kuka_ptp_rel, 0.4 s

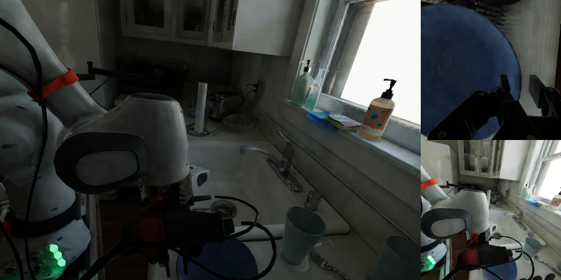R joints -9 -29 -51 -173 -59 154 -73, 229 -232 64, 9 -17 -98, -94 32 -14, 30. Camera 121 -478 479, 47 78 -42, 88 -47 11

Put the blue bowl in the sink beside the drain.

PTP_REL {A1 1.20, A2 -0.80, A3 -1.28, A4 0.15, A5 -0.53, A6 -0.89, A7 0.35}
GRIP(6.7)
